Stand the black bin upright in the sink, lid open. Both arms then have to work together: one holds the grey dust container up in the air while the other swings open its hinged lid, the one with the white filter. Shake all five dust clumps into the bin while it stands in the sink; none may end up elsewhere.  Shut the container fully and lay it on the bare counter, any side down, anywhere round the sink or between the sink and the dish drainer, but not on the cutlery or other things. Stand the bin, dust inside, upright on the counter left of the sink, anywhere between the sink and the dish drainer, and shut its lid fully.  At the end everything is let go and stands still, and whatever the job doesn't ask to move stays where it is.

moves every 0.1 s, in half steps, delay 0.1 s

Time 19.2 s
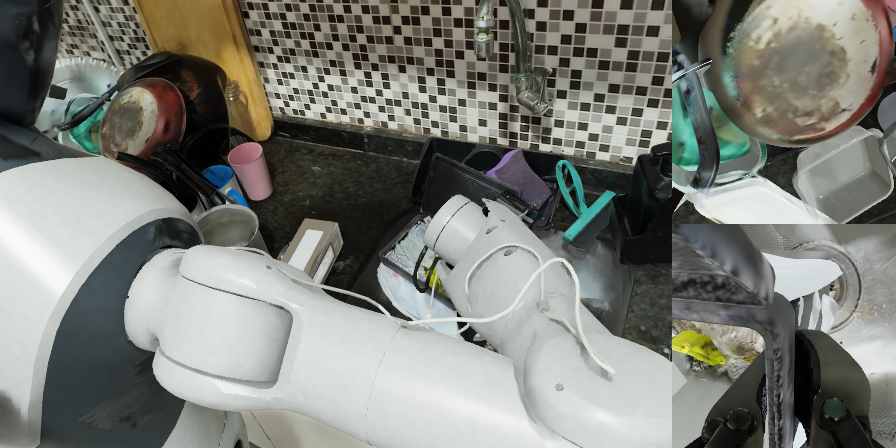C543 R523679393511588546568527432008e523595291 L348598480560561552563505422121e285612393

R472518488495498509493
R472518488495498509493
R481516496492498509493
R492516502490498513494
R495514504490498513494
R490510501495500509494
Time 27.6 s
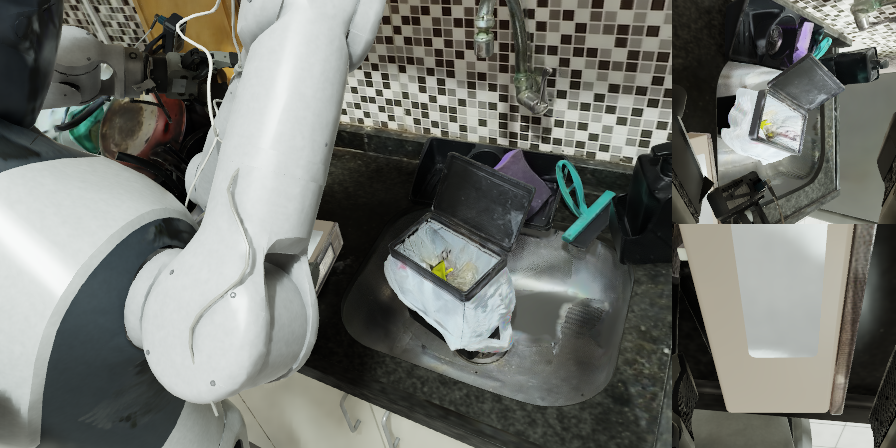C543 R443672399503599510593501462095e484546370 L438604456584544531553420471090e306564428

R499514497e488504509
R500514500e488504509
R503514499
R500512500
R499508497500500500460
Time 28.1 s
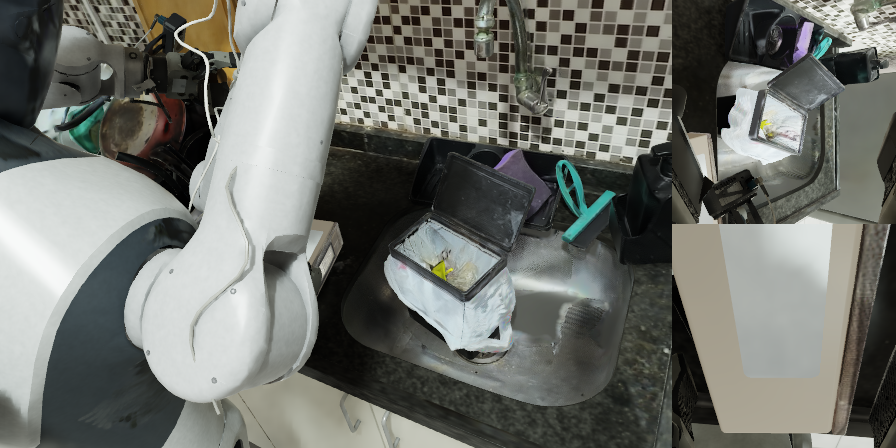C543 R443675399503599510593501462095e482547372 L438604456584544531553420471090e306564428

R498502499500500500460
R499502497498498499460
R500502496498498499460
R500502496500500500460
R500502496500500500460
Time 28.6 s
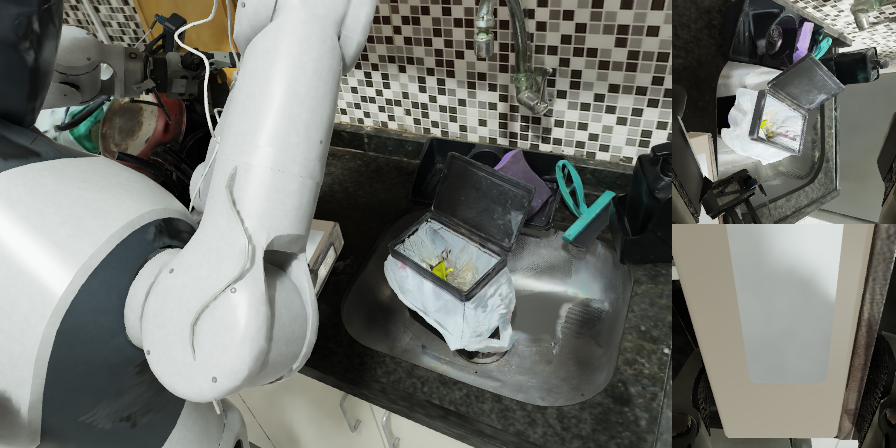C543 R443675399504599511593501463076e482547372 L438604456584544531553420471090e306564428

R500502496
R500502496
R500502496
R500502496
R500502496
R500502496
R500502496
R500502496
R500502496
R500502496
R500502496
R500502496
R500502496
R502464501
R502426504
R510410527506496501490
R517416535510490503490
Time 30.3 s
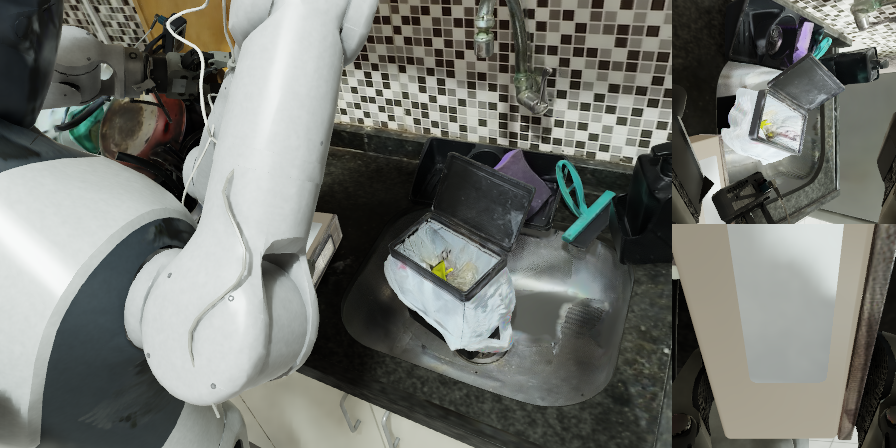C543 R444667399503600509593500464076e484543367 L438604456584544531553420471090e306564428

R527428548515484506490
R534436557518480508490
R543442562522480510490e541486441
R548446569523476511490
R552448570523476511490
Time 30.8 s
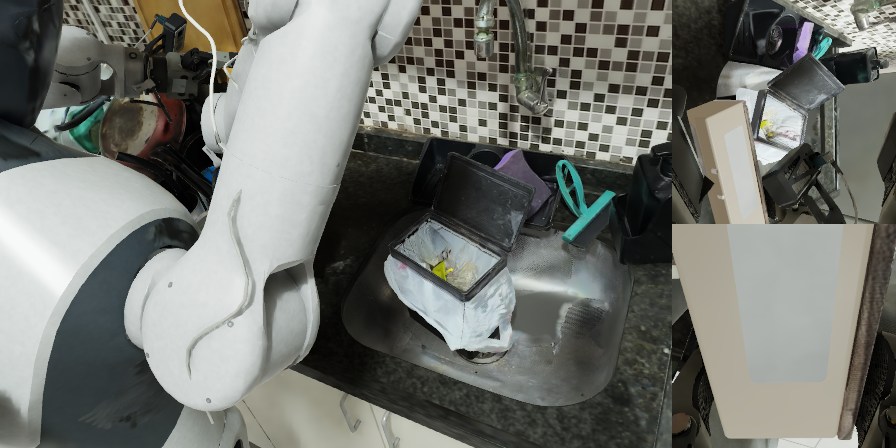C543 R451650411493597523598511483076e493537352 L438604456584544531553420471090e306564428

R552448570523476511490
R552448570523476509490
R552448570523476509490
R552448570523476511490e554536476
R552450570523476511490e555544481
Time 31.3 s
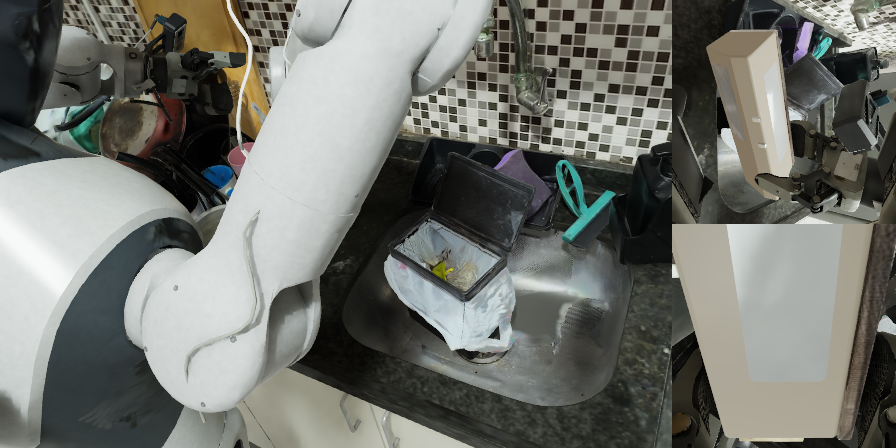C543 R463638428477590537597520513076e502539343 L438604456584544531553420471090e306564428

R548452569522476513490
R548450569523474511490
R533470542512486507490
R514492515
hold
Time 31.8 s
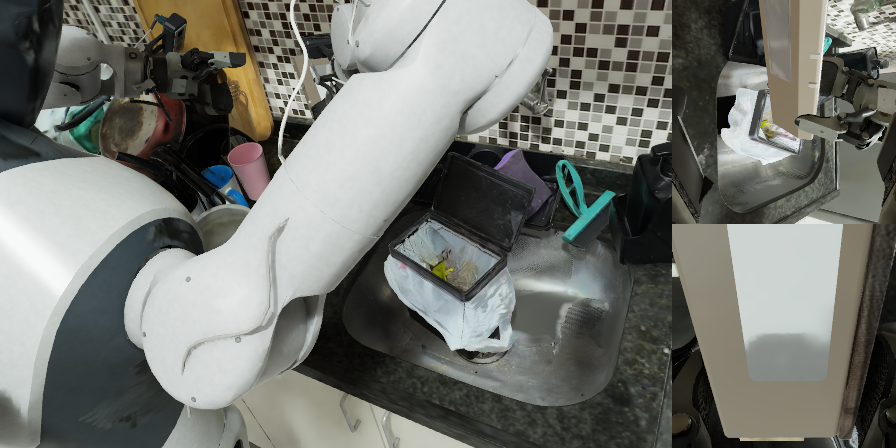C543 R473628442462581544591524534076e510546342 L438604456584544531553420471090e306564428

R498496503
R498496503
hold
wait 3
L525514496
L553528492
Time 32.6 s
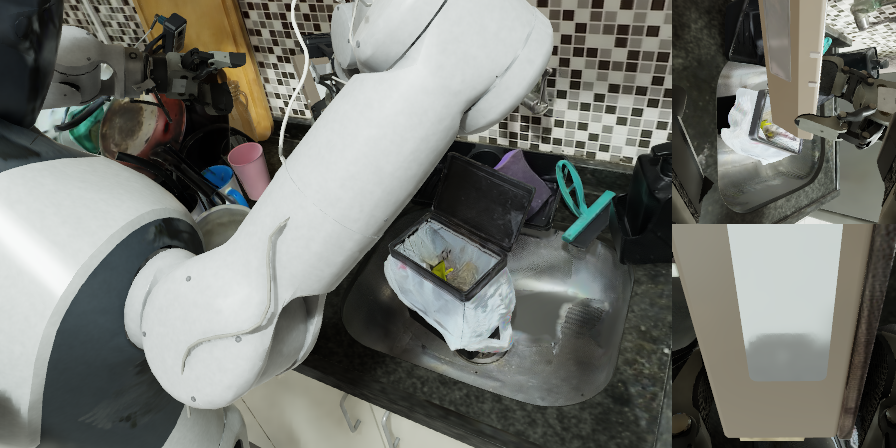C543 R472628442462581545591524534076e510546342 L439604456584544531552420471090e308564429

L561540487
L562540490
L562538492
L558536492
L556534503499500502493
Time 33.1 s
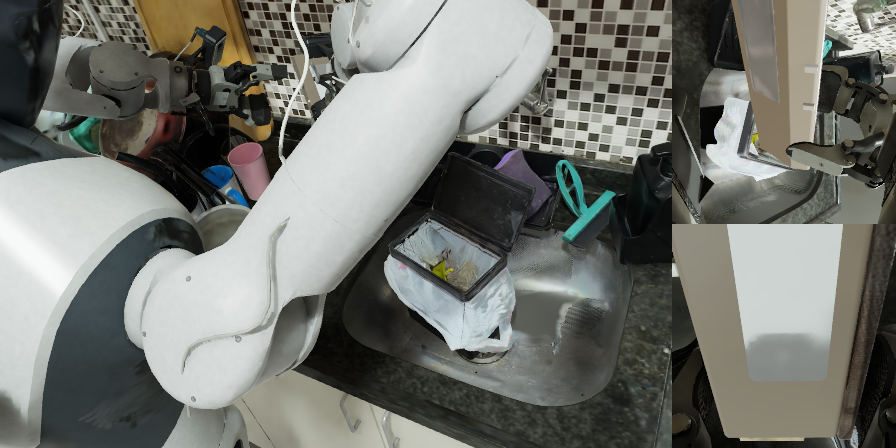C543 R472628442462581545591524534076e510546342 L454613454584544531552420471090e325560437

L553532512497500501493
L547526515
L526516511
L521512508
L523512509
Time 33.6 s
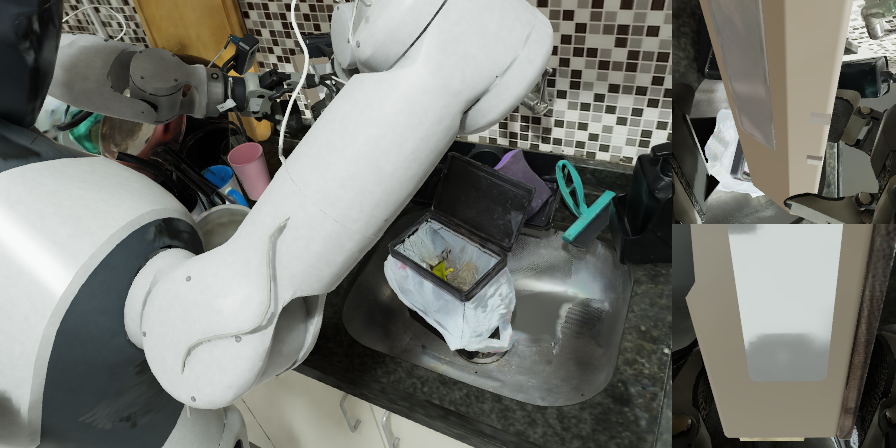C543 R472628442462581545591524534076e510546342 L465619456584544531553420472083e338561442

L523514509
L518510508
L515508506
L513506505
L509506505
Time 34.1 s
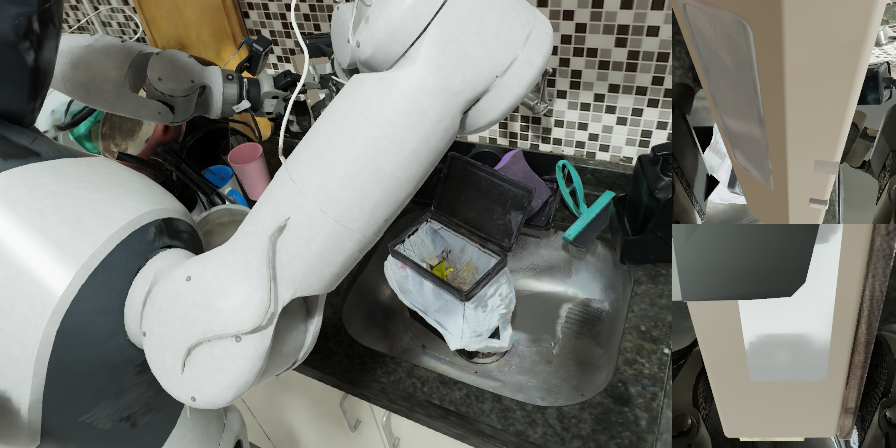C543 R472628442462581545591524534076e510546342 L470621458584544531553420472083e343562443

L509504505
L510504503
L510504503
L508506502
L503504502500500500460
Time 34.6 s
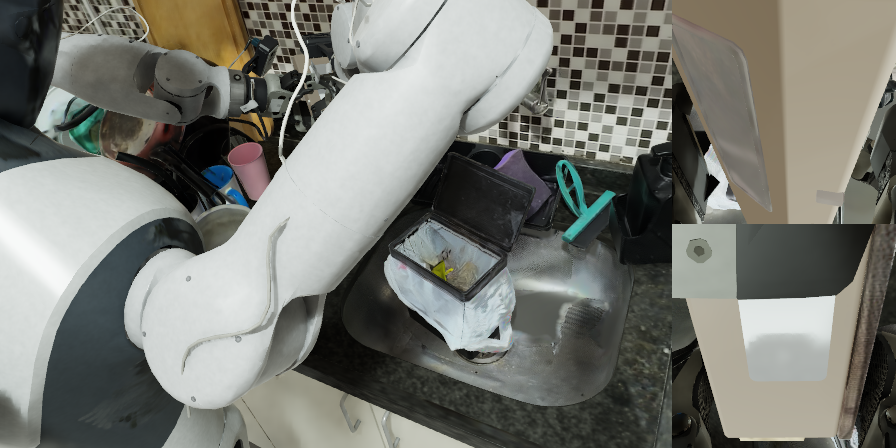C543 R472628442462581545591524534076e510546342 L472622459584544531553420472083e346562444

L502500501500500500460
L500498500501500498460
L504492498501502498460
L504492498501502498460
L504494498501502498460
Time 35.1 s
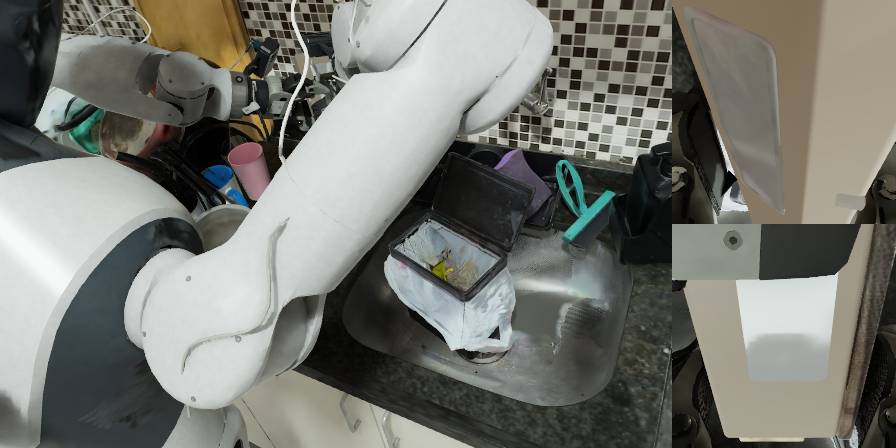C543 R473628442462581545591524534076e510546342 L472623459584545531553420472063e346563444

L504494498
L501494498
L501494498
L504494498
L504494498
L503494499
L503496499
L504494498
L504494498
L503496499
L503496499
L504494498
L504494498
R499502497500500500523 L503496499
R499502497500500500523 L503496499
R499502497500500500519 L501496498
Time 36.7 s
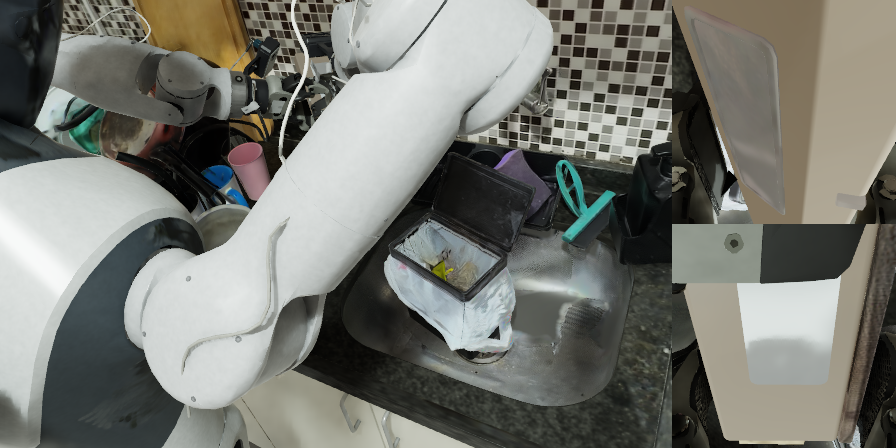C543 R472628442462581545591524534086e510546342 L472623459585544530552420471063e346563444

R504498500501502498505 L495504504
R504500500 L494504506
R504500500 L497504505
L497504505
R512496484510512494500 L509504492510510494490
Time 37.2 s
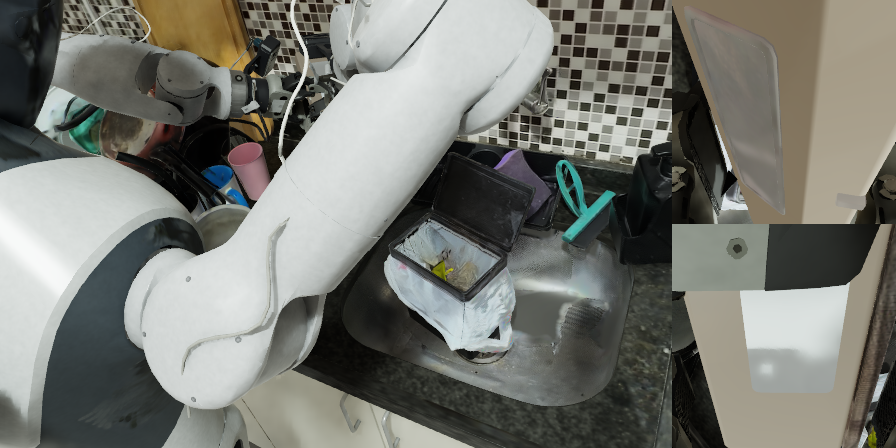C543 R472628442462581545591524534098e511546340 L472622459585544530552420471063e346563444

R521492468520522489500 L519506479520520489490
R516490452520516493500 L523514469520524489490
R513492450516508500500 L524516467520526489490
R515498453513500505500 L524514470520526489490
R517502454511496509500 L523518469522524490490
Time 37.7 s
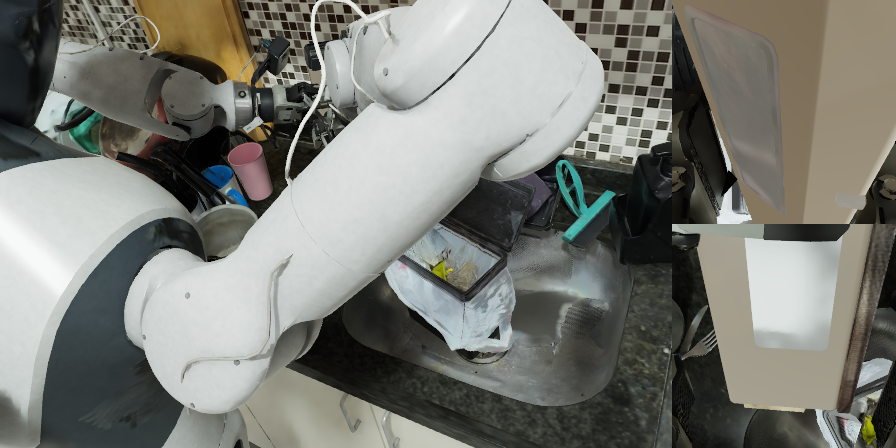C543 R477627433472575560595515527098e515547326 L478622453594529520535422448063e349566445

R522508457513494510500e538556430 L523516469522524490490
R527512462513492510500e537566432 L524516467520526489490
R530518464510492510500 L523514469521524487490
R535520467511492509500 L521516468521524487490
R535520467512492507500 L522516466521526487490
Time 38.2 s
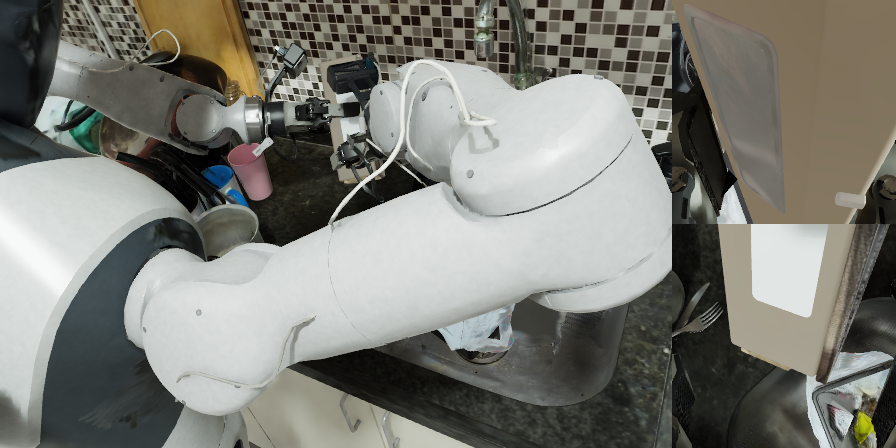C543 R483630423462566565592518536098e522560309 L484623445599514502511433426063e356570446

R537520468513494505500 L523516469523524488490
R534520469513492505500e510586439 L523516469522524490490e544508496
R531520470511492504500e505596443 L522514466520524489490e548506493
R530520476511492504500 L521514468523524488490
R525520480512490503500 L521514468523526488490
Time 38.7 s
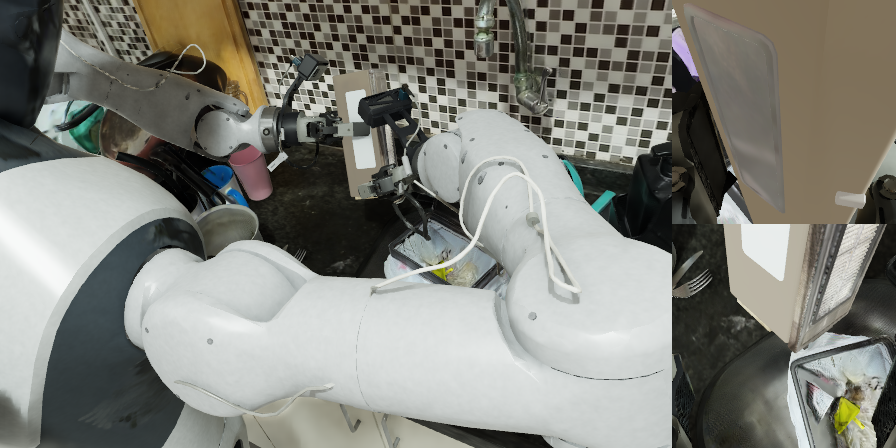C543 R491637414454558567587516547098e525579296 L490625437598504481485451414063e365574445

R525522485512490500495 L519516467523526488490
R524520491512490500495 L521514468521524487490
R525524496511490497492 L519516467521524487490e554514483
R525528501509490496495 L520516465521524487490e558512480
R514516504504496500500 L512514479515514495490
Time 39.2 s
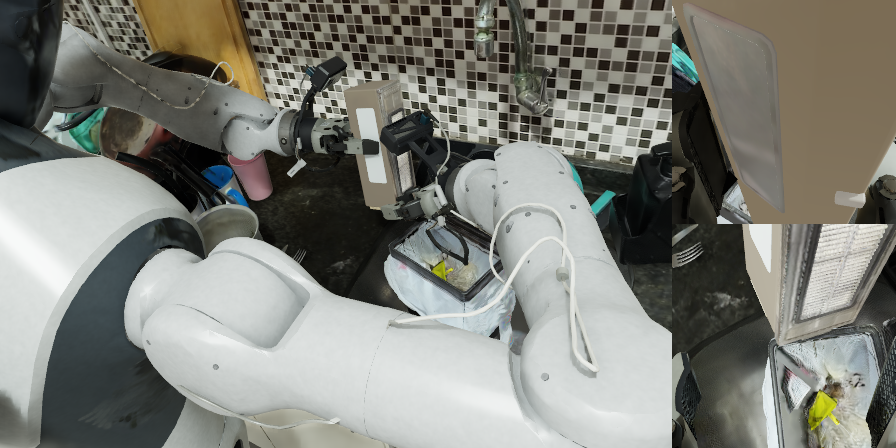C543 R497643410447553566581509558091e524591291 L495626428591498459460474412063e376578443

R514506508506496501495 L511510485510512494490
R516508505506492497495 L509512480514516492490
R517508510508494498500 L511512477513514494490
R510504506 L508508486506508497490e530498485
R510502506503498499495 L507506488505508496490e531496483
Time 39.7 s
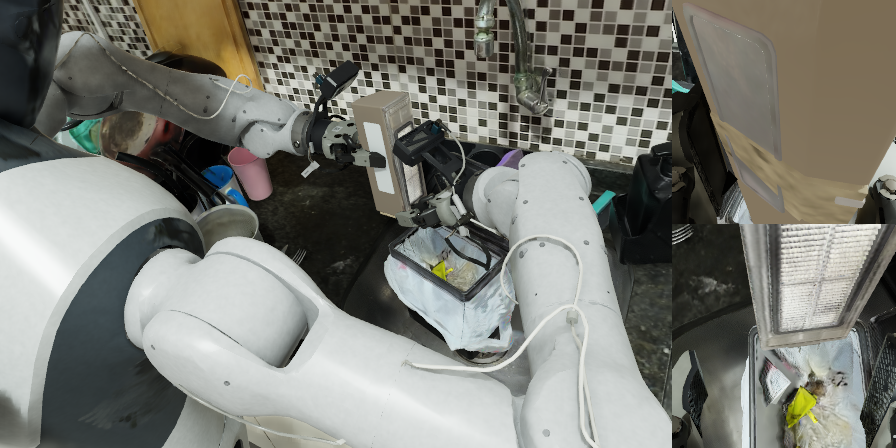C543 R500646411444551565578505563086e522607292 L498628424585498448448487416063e383581440

R511504504501498498495 L505508487509510496490
R511504504501498498500 L506504490508508498490
R511502502504496498500 L504506489505506499490
R511502502 L505508487505506496490
R510502503501498498500 L505508487505508496490e525504485
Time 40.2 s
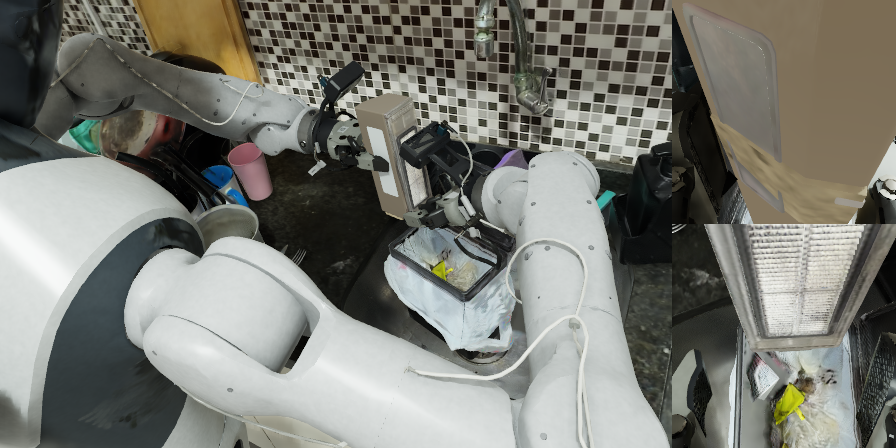C543 R503648411443551564576502565081e522610293 L499629421582499442442494419063e388581437

R510502503502498497500 L504508489504508498490e526500483
R507500504e502494504 L502508492
Re503490502
R505500499
R503500499
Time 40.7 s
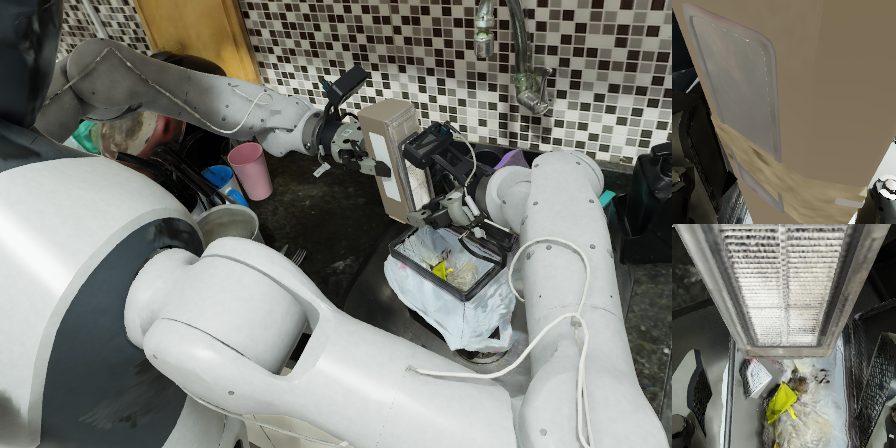C543 R504648412443551564575501566081e522611294 L500630420579499439439497421063e392582435

hold
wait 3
R495506504500500500492
R489508507500500500492
R488506509501500503495
R488504509
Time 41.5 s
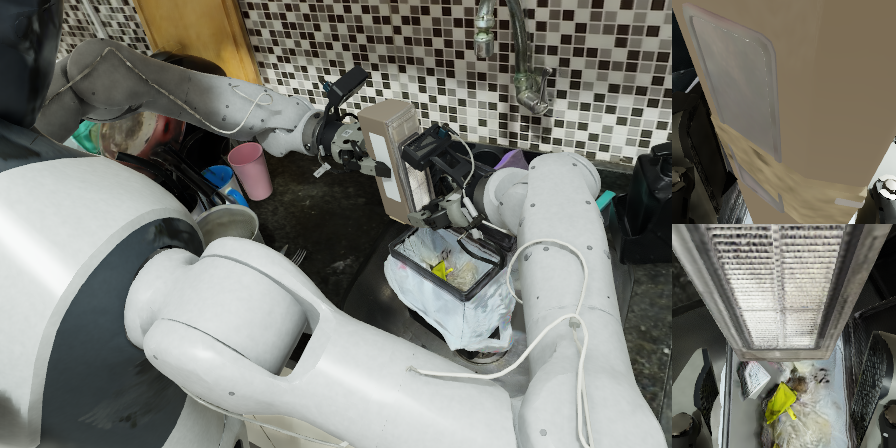C543 R503649412443552564575501566074e522612295 L500630420579499439439497421063e392582435

R491506508
R491504508
R491504508
R492502507e504494505
R495500504500500500460e505490503
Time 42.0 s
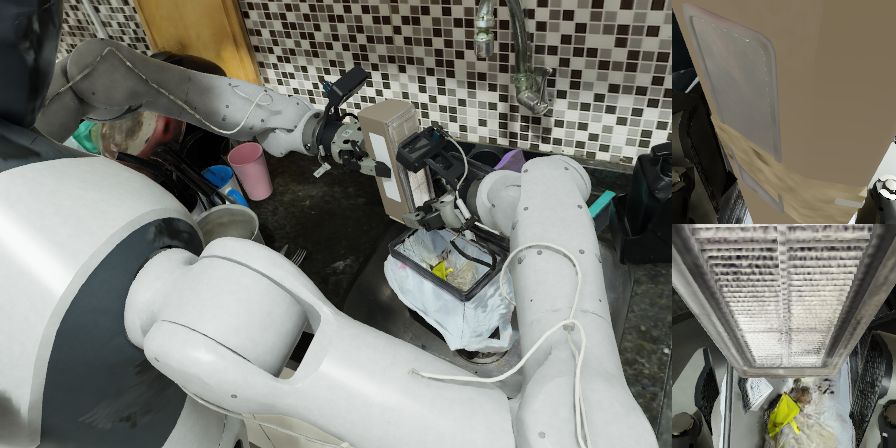C543 R501651414443551564575501566074e521614296 L500630420579499439439497421063e392582435

R500498500499498497460
R500496500500498500460
R497496501500498500460
R497498501502500501460
hold
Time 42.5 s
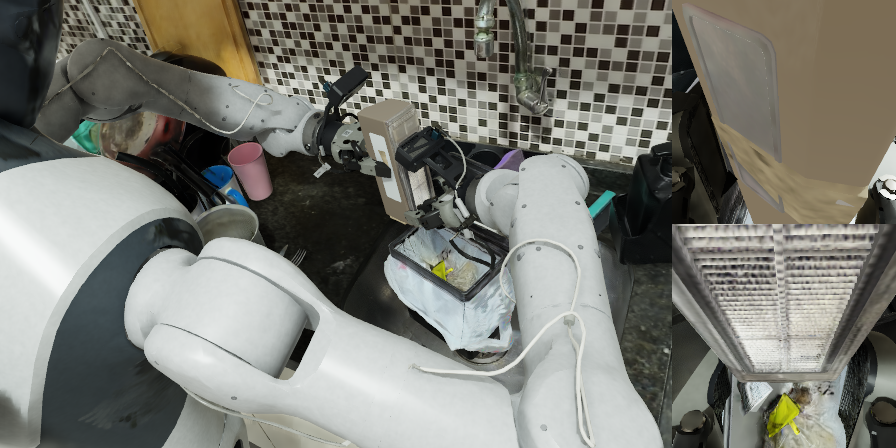C543 R501651414443552564575501566060e522613296 L500630420579499439439497421063e392582434

hold
hold
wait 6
R514508485494500494490 L504510498505500503490
R527518469488500489490 L506522494512500507490
R543530458485500482490 L507534495521498512490
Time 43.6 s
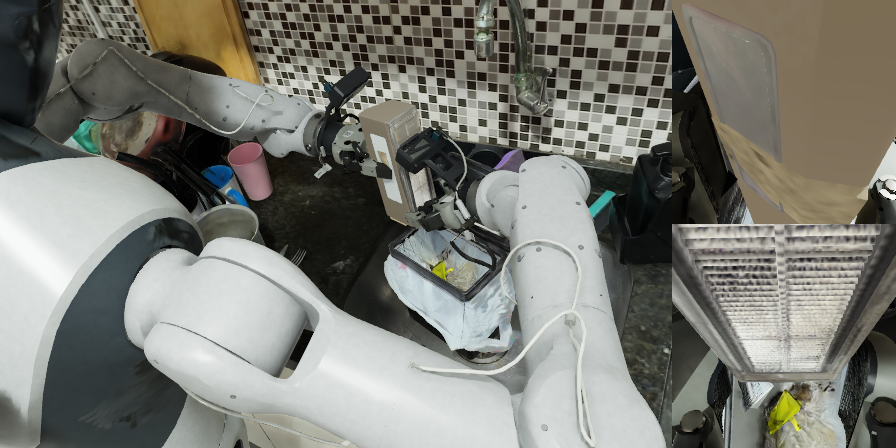C543 R502652413444554563575501566060e522611295 L500631418579501438438497421063e392582434

R550538453486500480490 L508536498527498513490
R548536456489500482490 L511526497527498513490
R543532458492500486490 L514518492527498513490
R537526459492500493490 L513508489526500515490
R535522460493500496490 L514502487525500517490
